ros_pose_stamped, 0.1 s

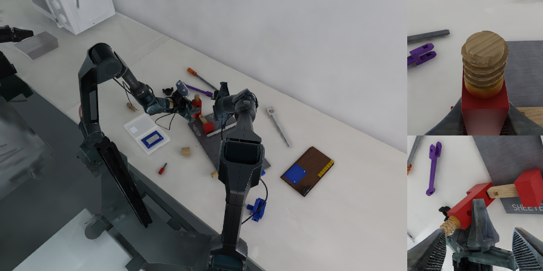R 379 64 148, 16 66 -74, -64 -50 -58, 59. L 389 169 59, 79 -30 -53, -34 -94 2, 24. Camera -153 -356 907, 44 39 -81, 67 -75 0
right_pose: {position: {x: 0.3787, y: 0.0639, z: 0.1476}, orientation: {x: -0.865, y: 0.346, z: 0.052, w: 0.359}}
right_gripper: {position: 0.0590}
left_pose: {position: {x: 0.3894, y: 0.1694, z: 0.0590}, orientation: {x: 0.863, y: -0.145, z: 0.475, w: 0.094}}
left_gripper: {position: 0.0240}

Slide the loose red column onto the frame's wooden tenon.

right_pose: {position: {x: 0.3786, y: 0.0639, z: 0.1477}, orientation: {x: -0.865, y: 0.347, z: 0.052, w: 0.358}}
right_gripper: {position: 0.0598}
left_pose: {position: {x: 0.3935, y: 0.1679, z: 0.0655}, orientation: {x: 0.855, y: -0.144, z: 0.489, w: 0.095}}
left_gripper: {position: 0.0000}
